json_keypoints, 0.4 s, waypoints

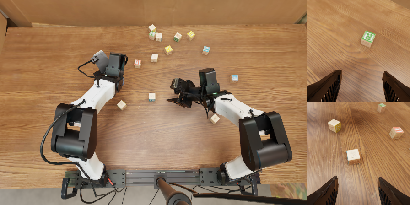R 340 -44 85, 25 80 -55, 97 -25 7, 54. L 457 246 91, 60 42 -68, 60 -80 4, 55. Camera 26 37 893, 32 -1 -95, -1 -100 0
{"right": {"points": [310.3, -139.7, 150.7, 303.9, -34.4, 82.4, 375.7, -52.9, 87.7]}, "left": {"points": [384.6, 195.9, 172.6, 479.3, 216.2, 92.4, 434.3, 276.2, 89.5]}}

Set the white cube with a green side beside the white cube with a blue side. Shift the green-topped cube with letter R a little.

{"right": {"points": [288.4, 52.4, 187.6, 298.1, 135.7, 94.1, 358.6, 92.5, 91.5]}, "left": {"points": [492.4, 278.3, 167.7, 566.7, 257.8, 68.6, 548.6, 329.7, 67.9]}}
